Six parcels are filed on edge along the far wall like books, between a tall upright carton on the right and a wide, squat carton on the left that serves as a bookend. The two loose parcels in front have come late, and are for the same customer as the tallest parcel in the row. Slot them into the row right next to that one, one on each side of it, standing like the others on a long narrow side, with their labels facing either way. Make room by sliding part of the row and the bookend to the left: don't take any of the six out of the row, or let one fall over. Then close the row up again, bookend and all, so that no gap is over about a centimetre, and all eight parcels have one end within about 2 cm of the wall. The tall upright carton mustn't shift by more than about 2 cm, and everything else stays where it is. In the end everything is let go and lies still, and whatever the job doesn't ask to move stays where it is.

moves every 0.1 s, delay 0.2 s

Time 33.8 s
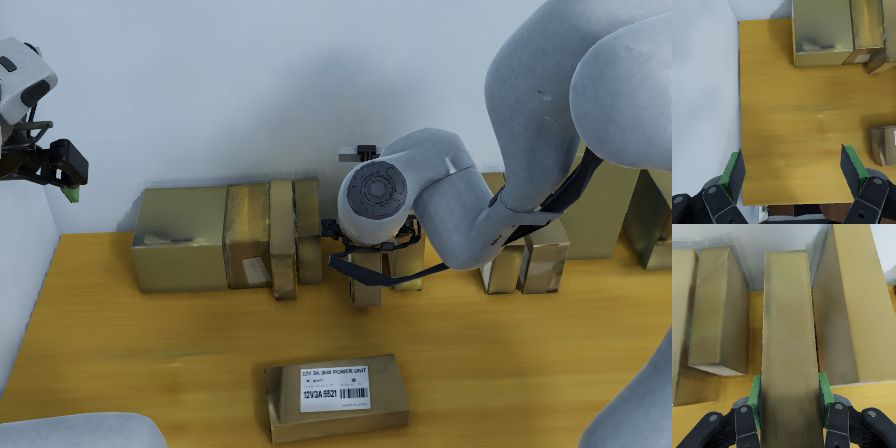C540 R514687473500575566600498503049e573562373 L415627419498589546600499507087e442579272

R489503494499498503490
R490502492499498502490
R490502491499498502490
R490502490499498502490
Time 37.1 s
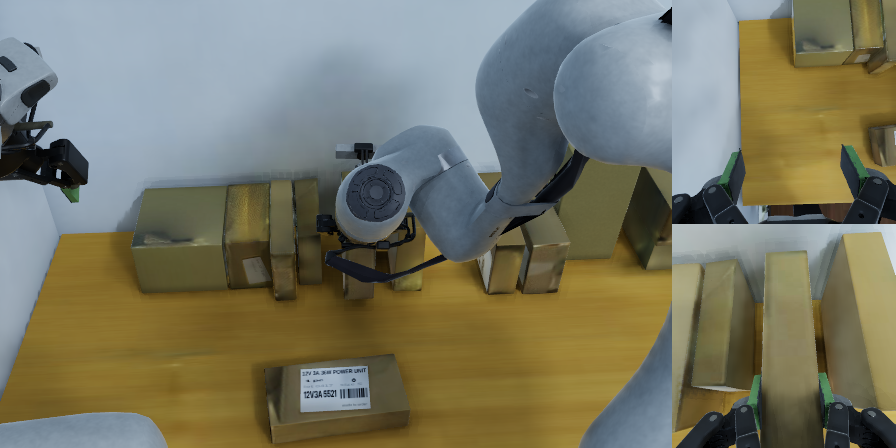C540 R512689478497573568600500504049e572564378 L415627419498589546600499507087e442579272

R493515515
R494515513
R494515512
R495516511
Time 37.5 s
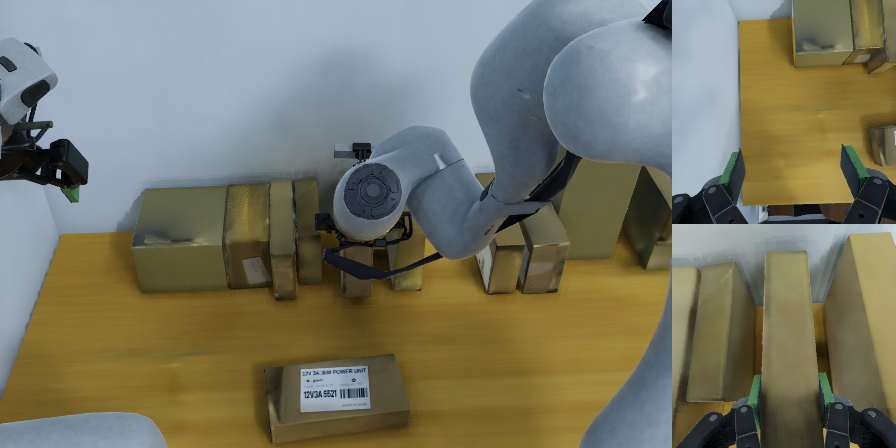C540 R511691481497573568600501504049e571566381 L415627419498589546600499507087e442579272

R495517510
R495516509
R495515508
R495513508
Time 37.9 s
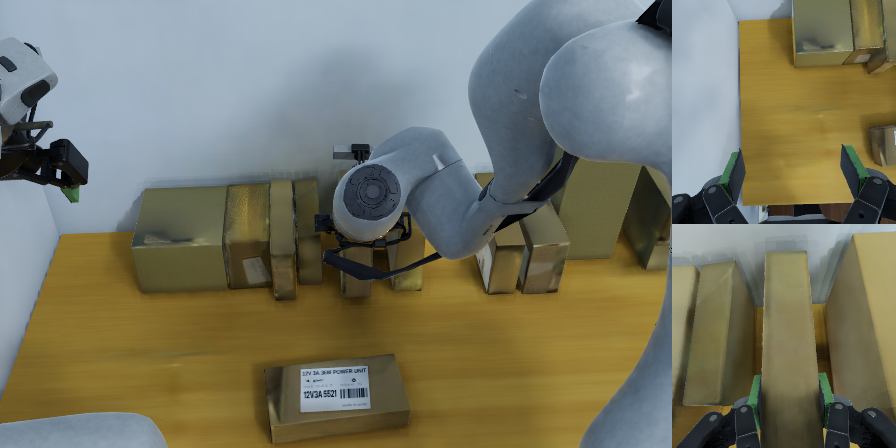C540 R511692483497574568600500504049e571567382 L415627419498589546600499507087e442579272

R495512508
R496511508
R496511508
R496510507
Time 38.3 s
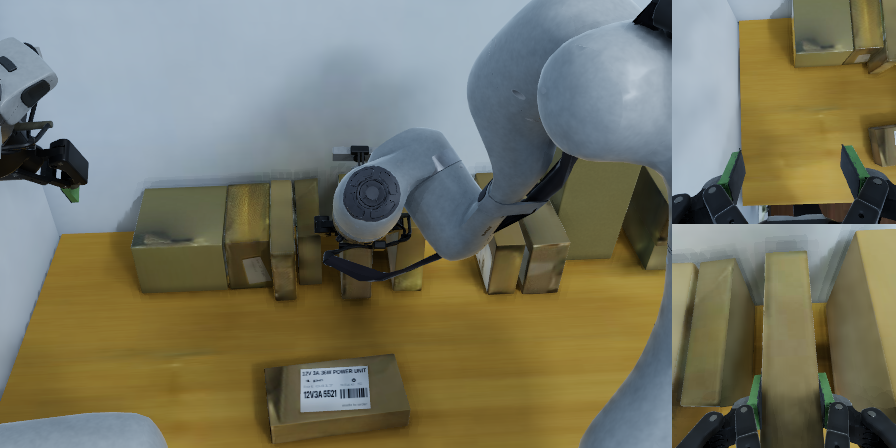C540 R511693483497574568600500505049e571568383 L415627419498589546600499507087e442579272

R497508505
R498505503
R499502500
R500502498
